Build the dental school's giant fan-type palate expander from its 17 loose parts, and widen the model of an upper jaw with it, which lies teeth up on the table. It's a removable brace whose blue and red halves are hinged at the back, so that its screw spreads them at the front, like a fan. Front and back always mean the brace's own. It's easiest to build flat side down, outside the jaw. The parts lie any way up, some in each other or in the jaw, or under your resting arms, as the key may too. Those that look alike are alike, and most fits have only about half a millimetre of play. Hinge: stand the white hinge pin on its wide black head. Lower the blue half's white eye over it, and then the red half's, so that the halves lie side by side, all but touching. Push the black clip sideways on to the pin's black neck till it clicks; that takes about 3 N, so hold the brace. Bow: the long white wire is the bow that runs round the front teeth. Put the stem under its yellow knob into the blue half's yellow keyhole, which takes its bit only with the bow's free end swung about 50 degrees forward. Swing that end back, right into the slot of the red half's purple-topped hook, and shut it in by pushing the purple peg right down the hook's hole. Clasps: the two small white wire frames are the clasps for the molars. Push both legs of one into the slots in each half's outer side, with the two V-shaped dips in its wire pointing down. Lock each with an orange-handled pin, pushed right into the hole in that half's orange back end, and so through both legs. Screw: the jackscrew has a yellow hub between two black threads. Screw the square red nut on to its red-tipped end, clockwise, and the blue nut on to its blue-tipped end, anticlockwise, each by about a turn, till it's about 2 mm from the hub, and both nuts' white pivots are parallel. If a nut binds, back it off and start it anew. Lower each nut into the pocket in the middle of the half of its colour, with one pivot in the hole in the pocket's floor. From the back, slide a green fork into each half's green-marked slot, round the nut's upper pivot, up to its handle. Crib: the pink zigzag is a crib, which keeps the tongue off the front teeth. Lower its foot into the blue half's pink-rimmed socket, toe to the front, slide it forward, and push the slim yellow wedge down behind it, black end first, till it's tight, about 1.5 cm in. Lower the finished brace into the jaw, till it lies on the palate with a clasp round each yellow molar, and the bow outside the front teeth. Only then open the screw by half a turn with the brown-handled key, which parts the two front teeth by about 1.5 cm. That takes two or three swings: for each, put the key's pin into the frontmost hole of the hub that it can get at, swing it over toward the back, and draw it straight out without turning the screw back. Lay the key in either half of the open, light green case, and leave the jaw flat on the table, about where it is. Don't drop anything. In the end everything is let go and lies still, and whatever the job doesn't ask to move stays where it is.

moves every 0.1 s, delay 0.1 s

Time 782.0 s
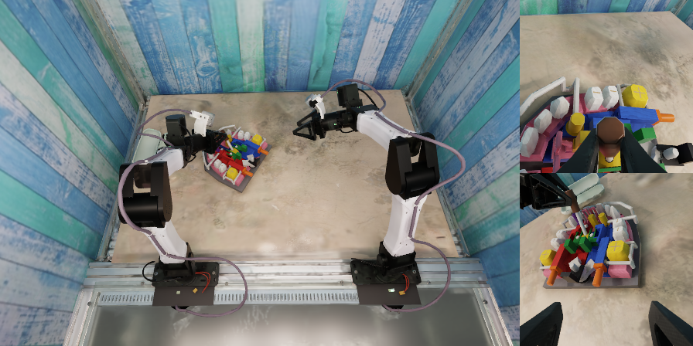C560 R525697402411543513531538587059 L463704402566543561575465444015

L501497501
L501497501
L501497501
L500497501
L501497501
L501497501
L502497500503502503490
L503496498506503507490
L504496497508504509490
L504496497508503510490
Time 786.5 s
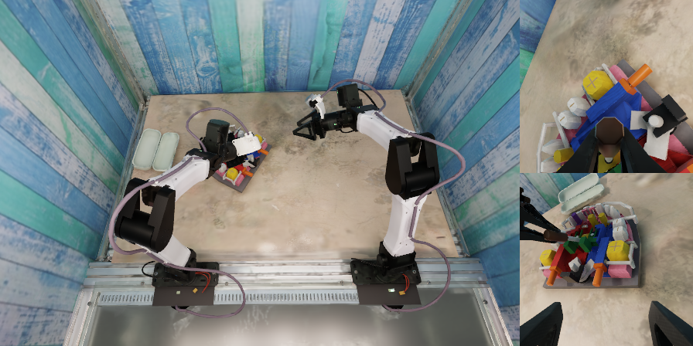C560 R525697402411543513531538587059 L483705389544565562534552422015

L499509501502499513490
L499509501502500513490
L499509502502499513490
L499510503502499513490
L498510503502499514490
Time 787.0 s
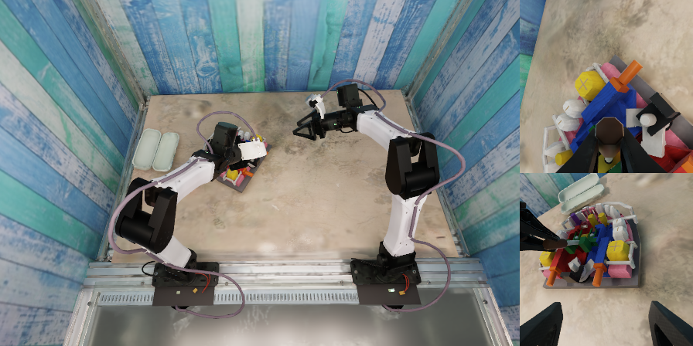C560 R525697402411543513531538587059 L485707387538568563524558422015

L498511504502499514490
L498512505502499514490
L498512506502499514490
L498512506502498515490
L499512506502498513490
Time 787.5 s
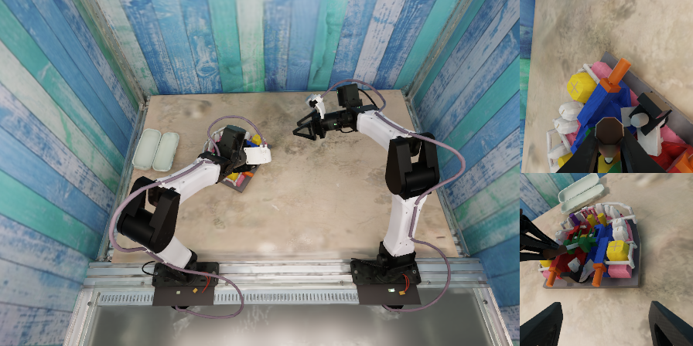C560 R525697402411543513531538587059 L487709386532570563513563423015

L500511506501498512490
L499509506501498509490
L498508507500497507490
L497507507500497505490
L497506507500497504490
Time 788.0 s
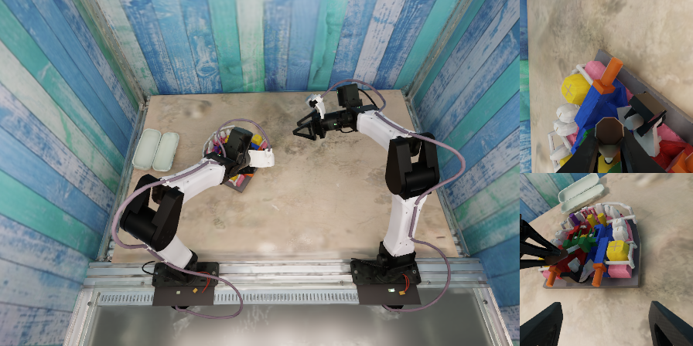C560 R525697402411543513531538587059 L488711386528572564507565424015

L497506507500497504490
L497506507500497504490
L497505506500497503490
L497503505500498502490
L499501503
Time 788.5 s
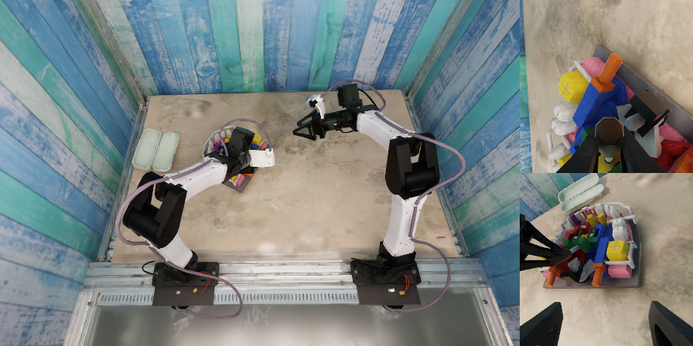C560 R525697402411543513531538587059 L487712387524573564506565424015

L500499502
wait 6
L502498499
L503497498500499500490
L504496496
L506494495
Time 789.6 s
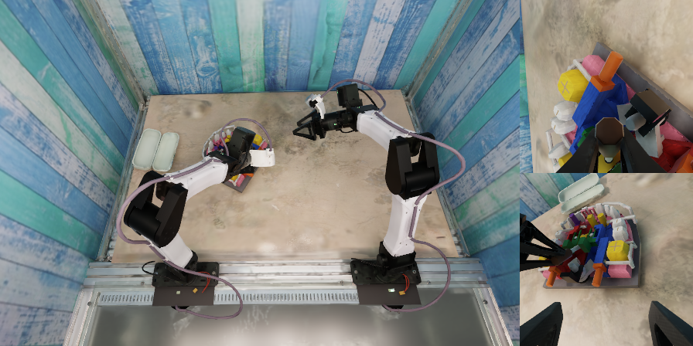C560 R525697402411543513531538587059 L488712387523573564506565424015

L507493495
L507492494
L507491494
L508491493
L511489492499498497490
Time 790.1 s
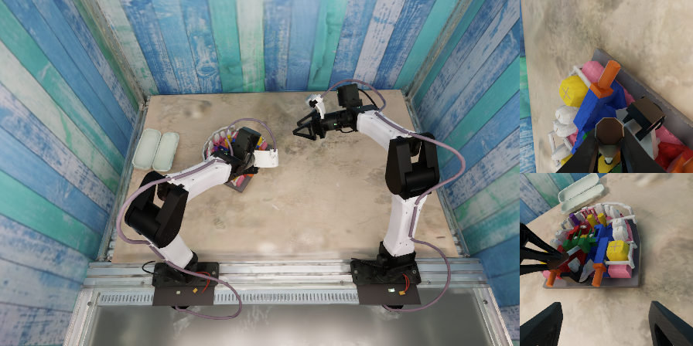C560 R525697402411543513531538587059 L490711385521574564505565424015

L513487490499499497490
L513485490498499493490
L510485491497499490490
L504482494496498486490
L504476496496498482490
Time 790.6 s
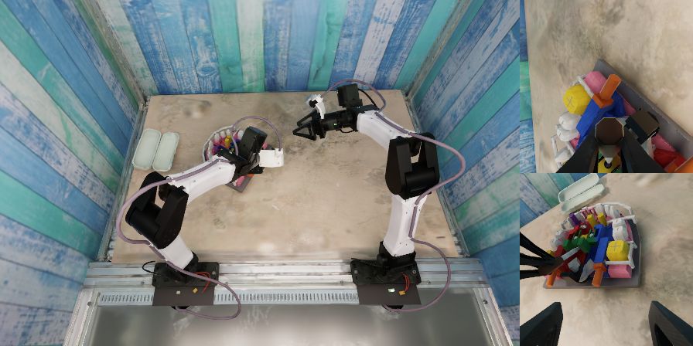C560 R525697402411543513531538587059 L494709384522574563508563423015

L501472498497498478490
L498470500497497477490
L497472500496497477490
L498476500496498477490
L499477499495499476490
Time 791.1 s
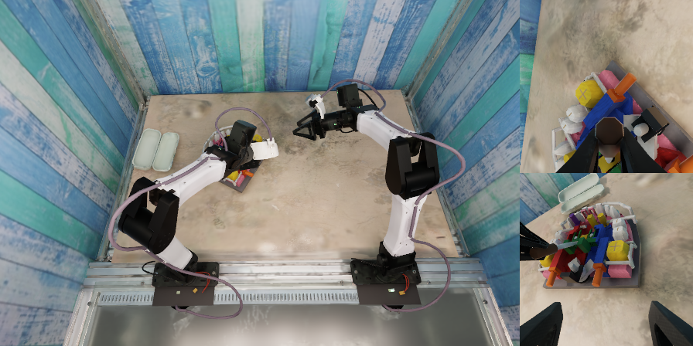C560 R525697402411543513531538587059 L490702386531571563525558422015

L499477499495499476490
L497474500495498473490
L496472501495498471490
L493471503494497470490
L493471504494496469490
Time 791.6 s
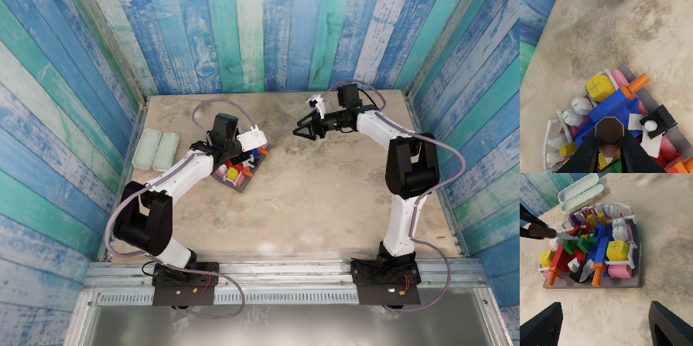C560 R525697402411543513531538587059 L483698389541567561545544422015

L493472505494496469490
L493472506495496468490
L492472507495496469490
L491474507494496469490
L491478507493496470490
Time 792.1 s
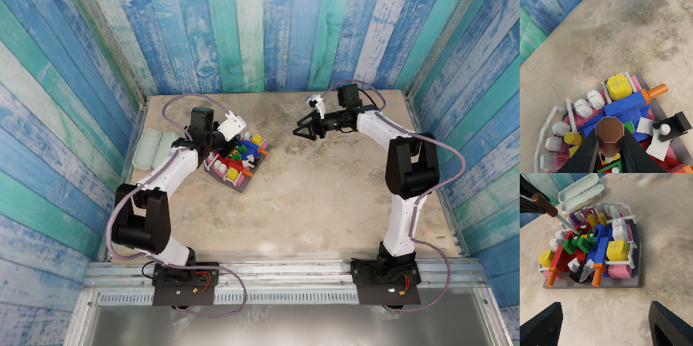C560 R525697402411543513531538587059 L474694394551559562566520427015

L490481508492496470490
L490485509491496471490
L489489510490496472490
L489490510490496472490
L489489511490496472490
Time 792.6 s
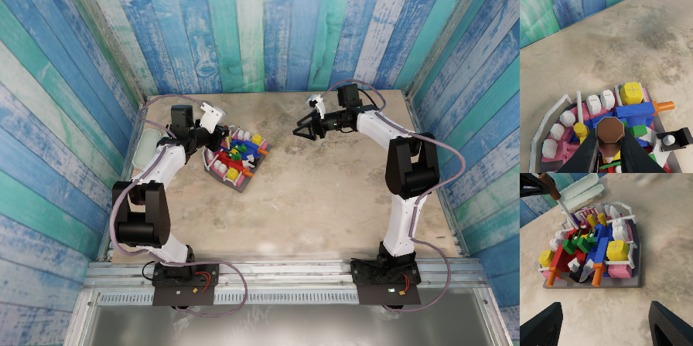C560 R525697402411543513531538587059 L464693399558552563578488439015

L489490511490496473490
L489492511490496473490
L489494510489496474490
L489496509489496475490
L495493506493499480490
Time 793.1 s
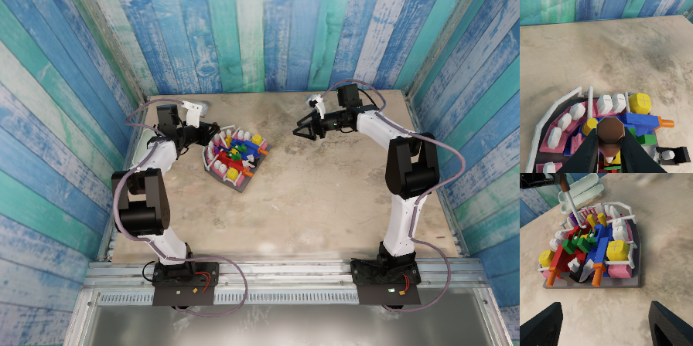C560 R525697402411543513531538587059 L456696404561547564579461453016

L497493505494500482490
L498494504495501484490
L496495505496501485490
L496497503497501487490
L498497502499502489490
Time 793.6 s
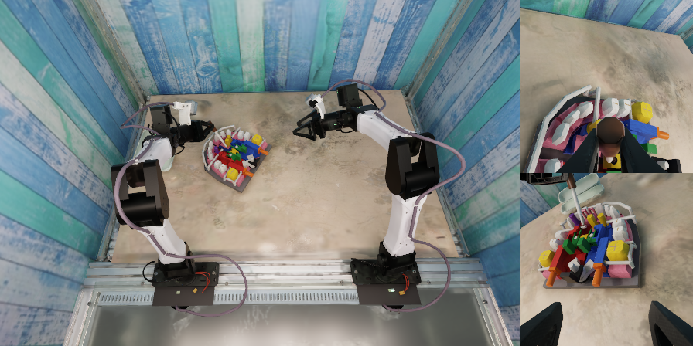C560 R525697402411543513531538587059 L452698406563545564576446463016

L502495501501503491490
L505495499502504492490
L508496497502505494490
L510498495502505494490
L510500493502505495490
